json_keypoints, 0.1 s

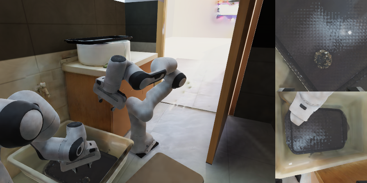R 85 -168 459, 34 -3 -94, 94 -8 34, 78. L 135 20 148, 0 -1 -100, -60 -80 0, 54. Camera -418 477 864, 40 -83 -38, -90 -44 0
{"right": {"points": [43.8, -165.1, 572.0, 39.0, -164.2, 442.6, 130.4, -172.0, 476.0]}, "left": {"points": [134.8, 20.6, 267.9, 113.0, -9.7, 148.0, 157.2, 49.2, 147.7]}}

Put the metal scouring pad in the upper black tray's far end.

{"right": {"points": [43.8, -165.2, 572.2, 39.0, -164.2, 442.7, 130.4, -172.2, 476.1]}, "left": {"points": [139.0, 9.4, 248.0, 117.4, -23.1, 128.0, 159.6, 42.2, 127.9]}}
